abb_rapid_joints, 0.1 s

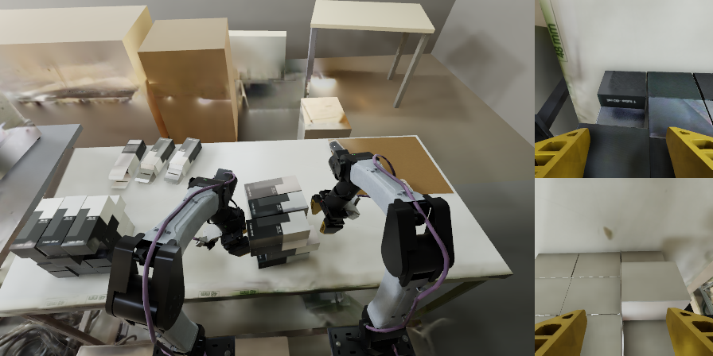R joints 5 102 80 -71 -22 84, 310 -142 124, -7 37 -92, -99 -17 1, 60. L joints -17 93 70 -64 21 -115, 263 89 121, -7 -35 -93, 99 12 -12, 60. Camera -95 42 810, 65 -4 -76, -7 -100 -1
T_ROB_R: MoveAbsJ [4.5,102.4,80.4,-70.8,-22.4,84.1], vmax, fine, tool0;
T_ROB_R: g_MoveTo 60.0;
T_ROB_L: MoveAbsJ [-16.5,93.1,69.7,-64.2,21.1,-115.2], vmax, fine, tool0;
T_ROB_L: g_MoveTo 59.6;

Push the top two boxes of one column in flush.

T_ROB_R: MoveAbsJ [10.0,100.8,78.2,-66.9,-24.0,90.7], vmax, fine, tool0;
T_ROB_R: g_MoveTo 60.2;
T_ROB_L: MoveAbsJ [-20.8,94.7,70.7,-59.5,22.3,-117.7], vmax, fine, tool0;
T_ROB_L: g_MoveTo 59.7;
